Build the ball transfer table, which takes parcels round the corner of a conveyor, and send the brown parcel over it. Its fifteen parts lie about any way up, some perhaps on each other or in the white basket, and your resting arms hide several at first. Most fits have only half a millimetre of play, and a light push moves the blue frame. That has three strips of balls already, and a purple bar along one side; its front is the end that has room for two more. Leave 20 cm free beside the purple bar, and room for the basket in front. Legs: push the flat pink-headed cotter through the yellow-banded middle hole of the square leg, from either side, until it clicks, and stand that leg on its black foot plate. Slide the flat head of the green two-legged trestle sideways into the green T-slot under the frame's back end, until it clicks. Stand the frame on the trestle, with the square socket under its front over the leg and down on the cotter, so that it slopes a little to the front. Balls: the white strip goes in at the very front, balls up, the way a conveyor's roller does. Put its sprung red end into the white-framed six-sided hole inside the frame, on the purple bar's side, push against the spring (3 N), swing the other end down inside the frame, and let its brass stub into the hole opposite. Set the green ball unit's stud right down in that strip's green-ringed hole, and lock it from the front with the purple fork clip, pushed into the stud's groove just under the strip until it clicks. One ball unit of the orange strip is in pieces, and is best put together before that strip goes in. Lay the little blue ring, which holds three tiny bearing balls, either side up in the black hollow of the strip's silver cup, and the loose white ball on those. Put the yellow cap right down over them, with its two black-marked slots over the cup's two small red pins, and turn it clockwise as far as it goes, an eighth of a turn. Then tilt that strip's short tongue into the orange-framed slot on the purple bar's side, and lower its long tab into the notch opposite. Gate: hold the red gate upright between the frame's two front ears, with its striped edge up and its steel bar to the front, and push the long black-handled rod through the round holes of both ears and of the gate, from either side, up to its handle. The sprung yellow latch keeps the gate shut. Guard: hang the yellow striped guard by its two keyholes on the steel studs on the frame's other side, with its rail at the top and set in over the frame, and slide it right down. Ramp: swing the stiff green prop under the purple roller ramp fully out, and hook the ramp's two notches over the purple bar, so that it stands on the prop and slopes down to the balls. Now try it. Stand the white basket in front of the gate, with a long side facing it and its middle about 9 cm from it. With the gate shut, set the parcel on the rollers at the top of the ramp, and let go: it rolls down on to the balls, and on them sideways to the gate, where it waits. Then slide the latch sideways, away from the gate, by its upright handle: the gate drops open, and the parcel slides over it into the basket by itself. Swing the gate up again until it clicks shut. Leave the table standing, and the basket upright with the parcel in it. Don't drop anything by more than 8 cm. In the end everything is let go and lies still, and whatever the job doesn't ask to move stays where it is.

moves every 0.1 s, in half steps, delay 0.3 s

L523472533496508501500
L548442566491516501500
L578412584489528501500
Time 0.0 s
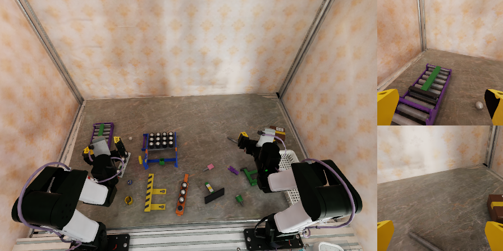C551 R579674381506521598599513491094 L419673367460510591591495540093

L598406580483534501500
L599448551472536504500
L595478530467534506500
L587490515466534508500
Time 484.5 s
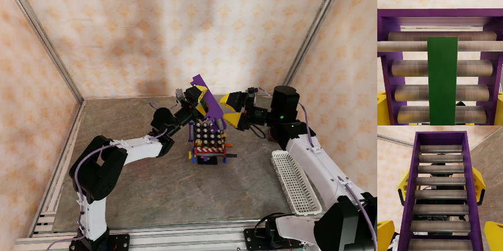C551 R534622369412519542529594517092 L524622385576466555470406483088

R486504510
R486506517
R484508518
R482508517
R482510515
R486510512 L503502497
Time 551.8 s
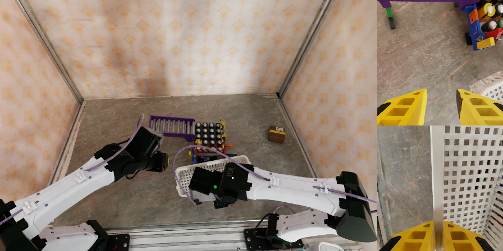C551 R531675318503593537482464591007 L481664342530583547595479478032

R485560514492522512494
R490554512495516509494
R494552511496510505494
R499552510497508503494
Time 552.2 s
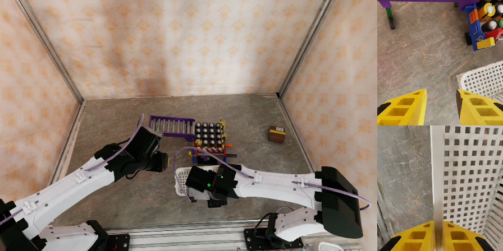C551 R529686321502595530494470595007 L481664342530583547595479478032

R501550511497508501494
R501546509
R501544509
R503544509
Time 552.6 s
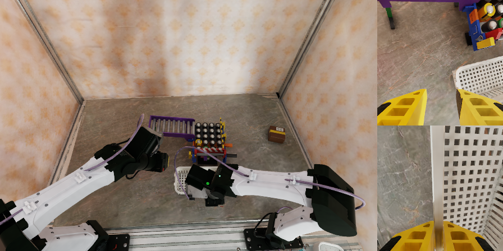C551 R528691322500596528499472596007 L481664342530583547595479478032

R504542508
R505536504
R506532502
R508530501
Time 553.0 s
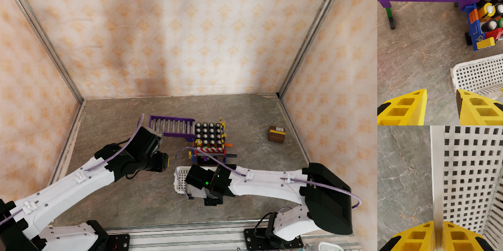C551 R527693323499596528501472596007 L481664342530583547595479478032

R508530501
R511530499
R511528499
R508522501
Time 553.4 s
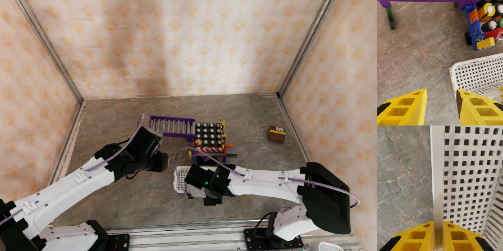C551 R527694324499596528501472596007 L481664342530583547595479478032

R502512501
R497504501
hold
hold
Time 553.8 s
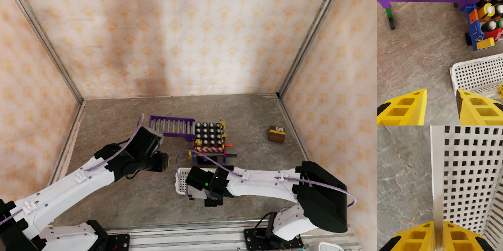C551 R528697324501596527501473596007 L481664342530583547595479478032

hold
hold
R502504501
R503508503
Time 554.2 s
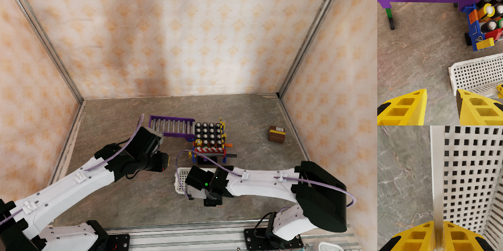C551 R527697324500596528502472596007 L481664342530583547595479478032

R503512505
R500512506
R498508506
R499506504
R499506504
R499506504
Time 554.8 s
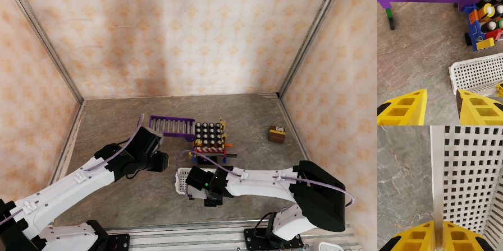C551 R528699324501596527502473596007 L481664342530583547595479478032

R499506504
R499506504
R499506504
R499506504
R499506504
R499506504
R499506504
R499506504
R499506504
R499506504502500501516
R499506504502500501516
R498494499502500501513
R499472491
R498444487
R497422484
R492390491503504503540
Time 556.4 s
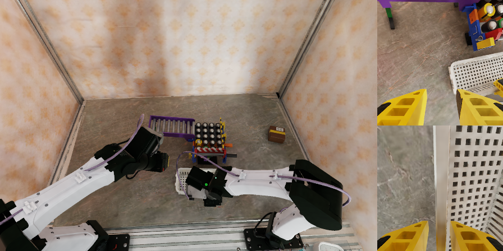C551 R528700325501596527502473596022 L481664342530583547595479478032

R489370496503508505540
R491358520503518509540
R499354537503526511532
R512366554501536515522
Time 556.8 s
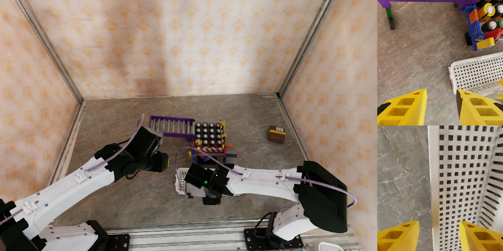C551 R525690325498596528503472596061 L481664342530583547595479478032

R524380564500542519507
R534408559500544521500
R533426555500542521500
R525444533498530518500
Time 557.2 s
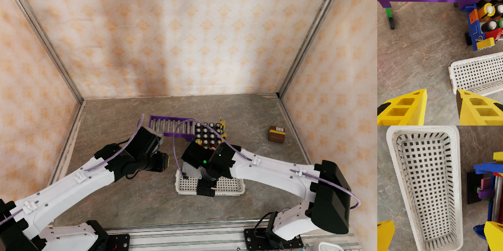C551 R522674335494594533516469594092 L481664342530583547595479478032

R521448538502530521500
R523450547503532524500
R518452542504528520500
R517450552507530523500
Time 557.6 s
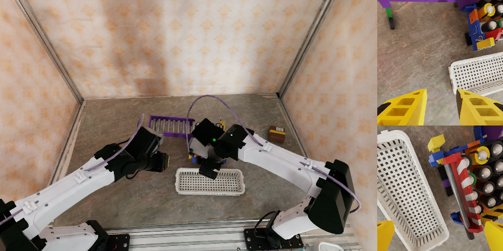C551 R527666346493593536537469588092 L481664342530583547595479478032

R515452559510532526500
R512456554510528526500
R518458562512530527500
R517458566516530528500
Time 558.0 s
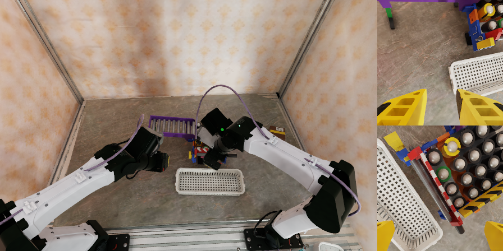C551 R533663355493592538554471579092 L481664342530583547595479478032

R515458564514528528500
R520460567517530526500
R524462569519530527500
R523462566519528527500
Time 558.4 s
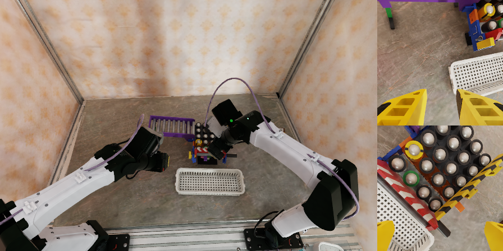C551 R540661365493590543568473568092 L481664342530583547595479478032

R531466567521528528500
R536472566521528526500
R537478562519528525500
R542486560518528523500
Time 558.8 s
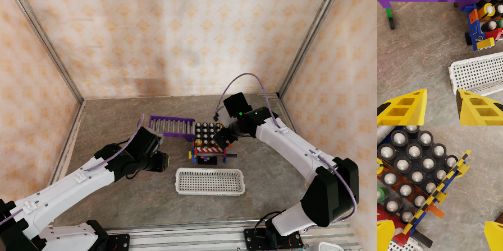C551 R547660374492586550579475556092 L481664342530583547595479478032

R544490558518528523500
R547490557520528523500
R551490556522526524500
R554490555522526522500
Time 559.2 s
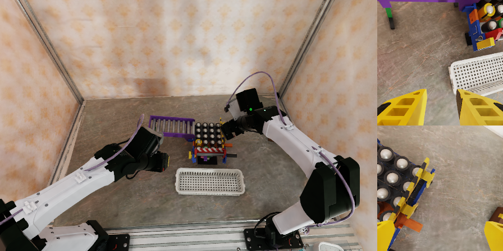C551 R556660383494582556588477543092 L481664342530583547595479478032

R558490556524526522500
R534484544520518517500
R535486541522518517500
R542488541524518516500
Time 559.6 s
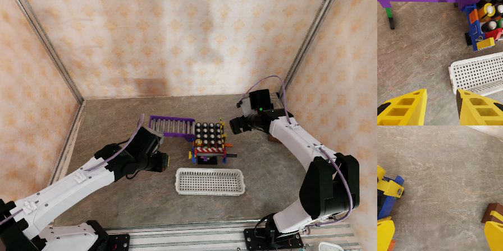C551 R567663390498578562594481527092 L481664342530583547595479478032

R560496542524522518500
R547490538520518515500
R543490535523518514500
R546492534527518515500
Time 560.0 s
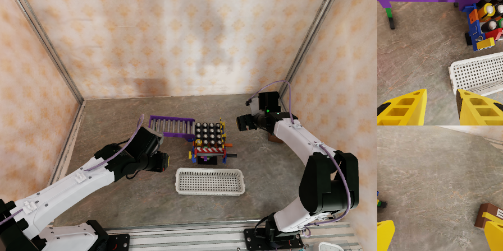C551 R579666395503574567598484513092 L481664342530583547595479478032

R559500531527520515500
R549492530523516514500
R546492527525516512500
R547494525528516511500
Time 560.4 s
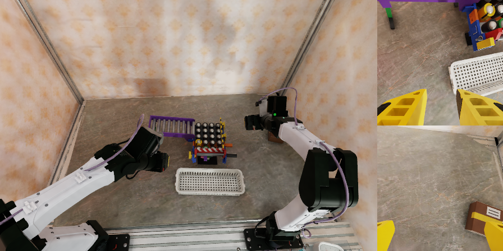C551 R589671398508570571599487502092 L481664342530583547595479478032

R560506521530518512500
R548500522526514510500
R543500518527514509500
R541500515529512507500
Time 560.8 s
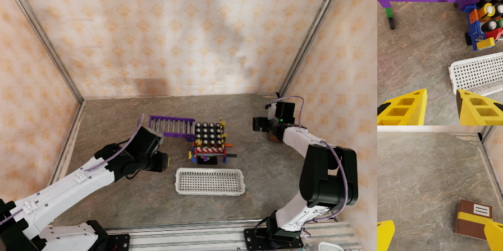C551 R598675399512567574599490493092 L481664342530583547595479478032

R548508509529514507500
R541504509527512509500
R528496511525508506500
R515488511526506504500
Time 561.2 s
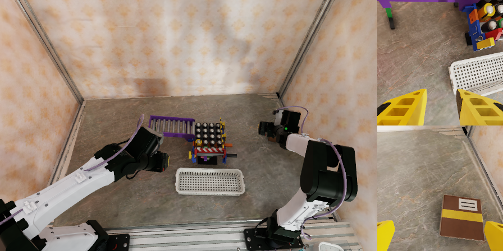C551 R609684397519563576598493482092 L481664342530583547595479478032

R512490508524504503500
R508492507522504505500
R507488511520504504500
R506482513520502504500
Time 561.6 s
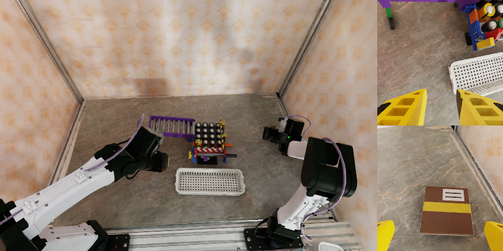C551 R613689394522560577597495476092 L481664342530583547595479478032

R504480514518502504500
R505482512518502504500
R503484511516502503500
R503486509515502505500
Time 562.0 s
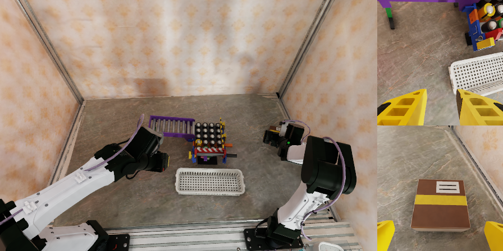C551 R615692393523557578597496474092 L481664342530583547595479478032

R503482511513500504500
R500478515513500504500
R497474516513498504500
R493476515513498504500
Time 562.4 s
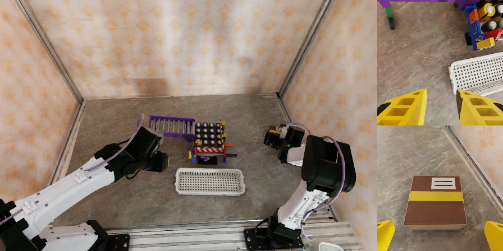C551 R617694392524556579596497473092 L481664342530583547595479478032

R493478515511498504500
R493478515511498504500
R496480513510500503500
R496482511508500502500
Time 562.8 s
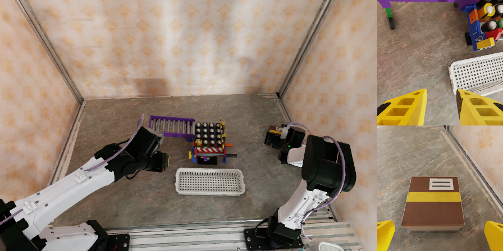C551 R617693392524555580596497473092 L481664342530583547595479478032

R498486508
R498488508
R498490506
R501490504
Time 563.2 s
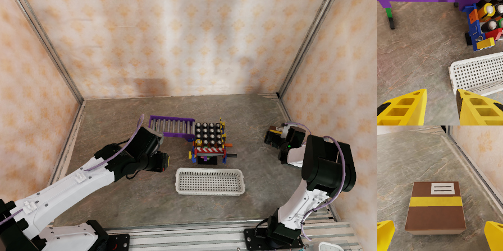C551 R617692393524553581596500472092 L481664342530583547595479478032

R503492505
R503492503
R501492504
R501492504
R501492504
R503492503
R503492503
R501492503
R501494503
R500496500
R502496501
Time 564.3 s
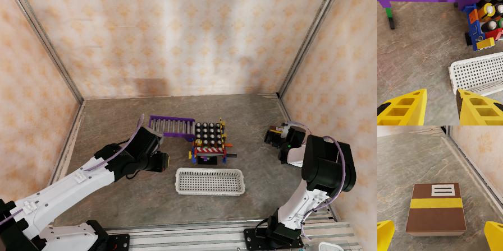C551 R617692393523552582596500472092 L481664342530583547595479478032

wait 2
R498508512501498498500
R497520524501496496500
R499534531
R497552528
R495556517496496499500
R496544518
R498534518
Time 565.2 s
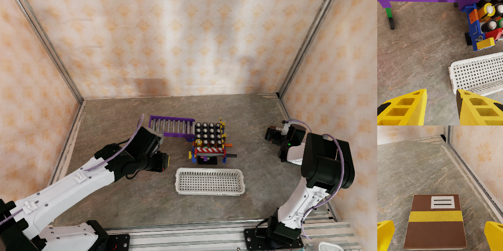C551 R618692398524550583596500472093 L481664342530583547595479478032

R498530520
R497534516
R496538513494496500500
R496540513492498499500
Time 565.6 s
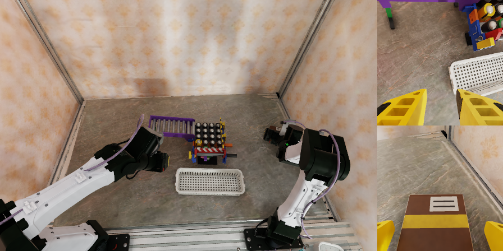C551 R618695400524549584596500473093 L481664342530583547595479478032

R494540511492498499500
R492540504492498499500
R490540497491498501500
R491540495491498501500
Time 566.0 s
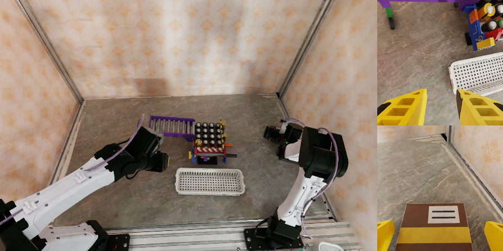C551 R619695403524548585596500473093 L481664342530583547595479478032

R491538495491498501500
R491538495491498501500
R491532495492498499500
R494518498
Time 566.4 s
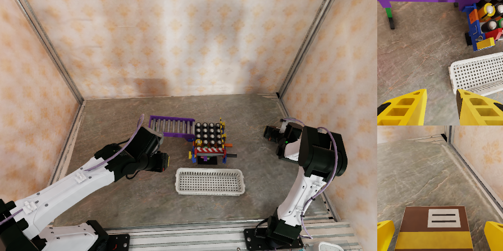C551 R620696404524548584596500473093 L481664342530583547595479478032

R498506499
hold
hold
hold
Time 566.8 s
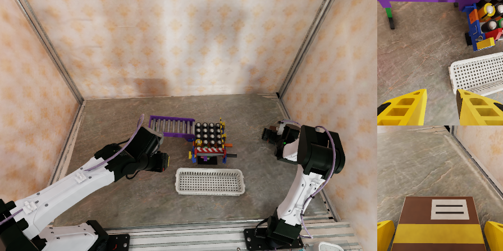C551 R618700403523551583597500474093 L481664342530583547595479478032

hold
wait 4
R501502498500500500460
R501502498500500500460
R501486498500500500460
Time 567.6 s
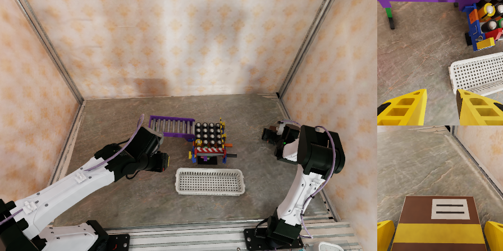C551 R618700403523551583597499474093 L481664342530583547595479478032

R501472498500500500460
R501442498500500500460
R501412496500500500460
R501414498
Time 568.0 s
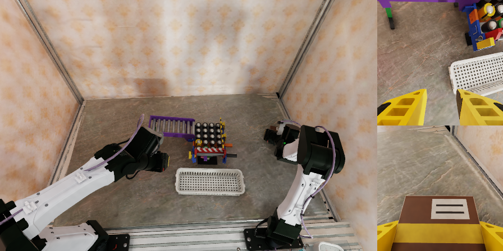C551 R618700403523551583597499474072 L481664342530583547595479478032

R503422505507500498490
R504442508509500499490
R503458503507500498490
R503456503509500499490
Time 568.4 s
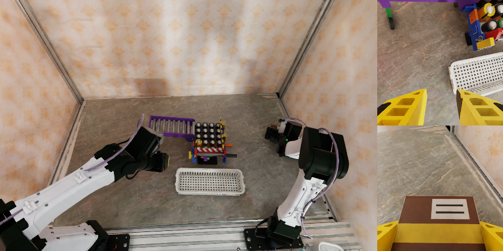C551 R618695403522554581597499474072 L481664342530583547595479478032

R505450506511500497490
R504452508511500497490
R506460508509500497490
R505480504
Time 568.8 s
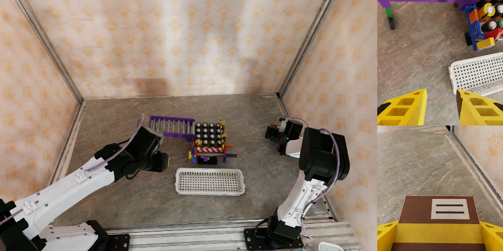C551 R618694402522555580597499474072 L481664342530583547595479478032

R503494503
hold
hold
R476468524500490500490
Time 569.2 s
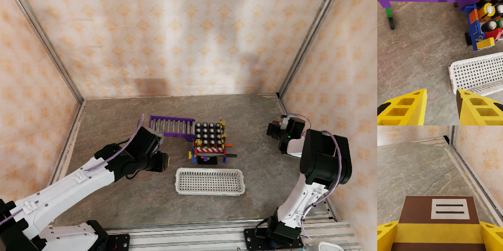C551 R618689403523552583597499474072 L481664342530583547595479478032

R447434546500478500490
R427424557500470500490
R410434553500464500490
R408464540494464500490
R431498518489474503490
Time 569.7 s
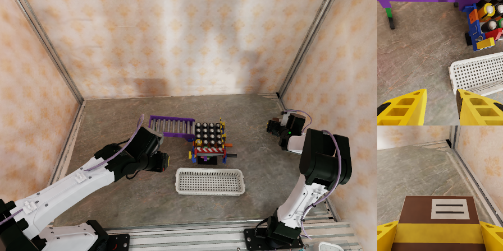C551 R615681409519550585598498480072 L481664342530583547595479478032

R430504515487474502490
R424498520489472503490
R411488528491466501490
R423494524493470502490
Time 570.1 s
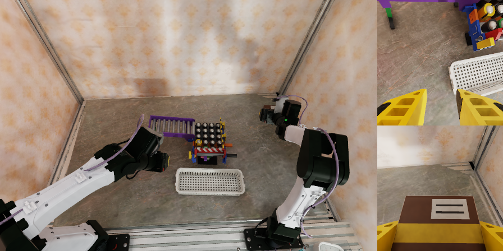C551 R604673415507549587600497493072 L481664342530583547595479478032

R421504519491470501490
R417514516489470501490
R406512518489466501490
R419516516489472503490
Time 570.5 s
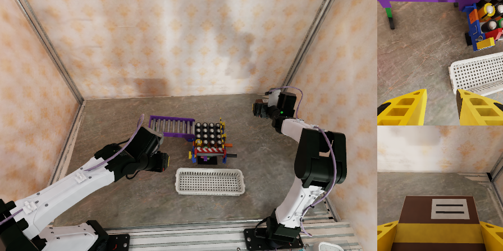C551 R595667420497548588600496505072 L481664342530583547595479478032

R418524514489470503490
R417532511485470501490
R406534512485466501490
R417538509485470501490
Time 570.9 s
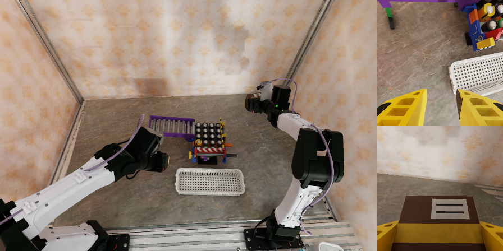C551 R583660423486547587598495518072 L481664342530583547595479478032

R415534504487470502490
R413534504487468502490
R402530504487466500490
R417534503487470500490
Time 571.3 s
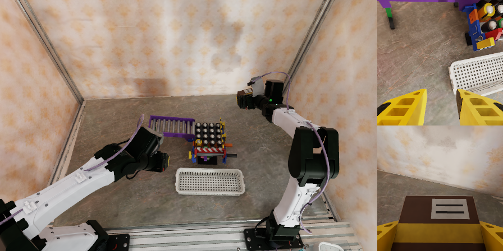C551 R571657425474547584594494532072 L481664342530583547595479478032

R415534498487470500490
R412536493487468500490
R401534494487466500490
R416538494487470502490
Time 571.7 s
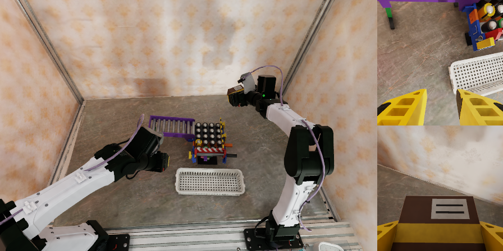C551 R559653426463547580589493545072 L481664342530583547595479478032

R413538489487468502490
R412538487487468500490
R402536485487464500490
R414538485487470500490
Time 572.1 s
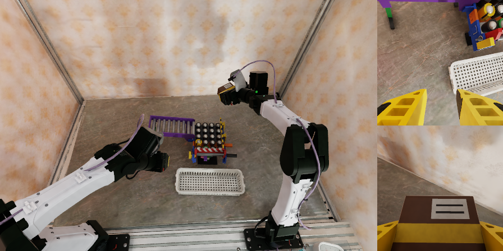C551 R548650425453547575583493556072 L481664342530583547595479478032

R414538481487468500490
R413540476485468500490
R403538475487464500490
R417542476487470500490
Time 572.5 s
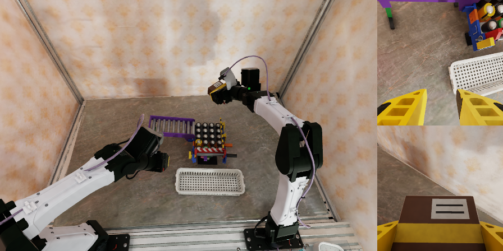C551 R536648423444546569574492566072 L481664342530583547595479478032

R415544471487468500490
R415544469485468500490
R405540468487464500490
R419542470487470500490
